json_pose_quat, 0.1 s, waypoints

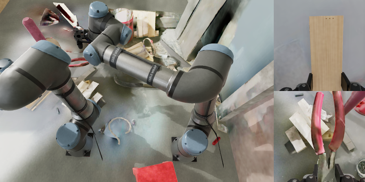R 406 234 310, -2 26 -96, 94 34 7, 32. L 294 645 58, 0 0 -100, 47 88 0, 48. Camera -178 -17 1019, 48 0 -87, 4 -100 2
{"right": {"position": [0.406, 0.234, 0.310], "rotation": [0.086, -0.564, -0.815, -0.102], "gripper": 0.032}, "left": {"position": [0.294, 0.645, 0.058], "rotation": [0.001, 0.241, 0.971, 0.002], "gripper": 0.048}}

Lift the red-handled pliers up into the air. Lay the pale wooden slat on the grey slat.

{"right": {"position": [0.405, 0.236, 0.312], "rotation": [0.086, -0.567, -0.813, -0.103], "gripper": 0.000}, "left": {"position": [0.293, 0.644, 0.039], "rotation": [0.000, 0.238, 0.971, -0.001], "gripper": 0.009}}
